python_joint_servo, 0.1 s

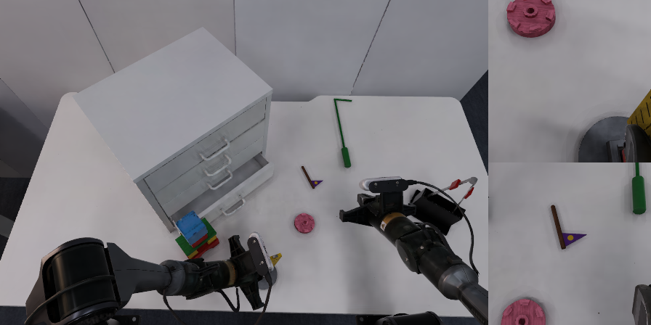R joints 6 65 -20 -16 1 17, 283 -274 167, 70 11 -70, 11 -99 -5, 0. L joints -66 105 -32 7 -23 -2, 142 -39 82, 24 -64 -73, -94 -34 0, 8. Camera -11 6 892, 48 0 -88, -1 -100 -1
right.servo_j([0.105, 1.137, -0.343, -0.287, 0.021, 0.294])
right.gripper.move(0.000)
left.servo_j([-1.150, 1.839, -0.552, 0.115, -0.398, -0.029])
left.gripper.move(0.008)

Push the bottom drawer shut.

right.servo_j([0.204, 1.235, -0.361, -0.216, -0.087, 0.194])
left.servo_j([-1.155, 1.855, -0.542, 0.095, -0.413, -0.013])
left.gripper.move(0.000)
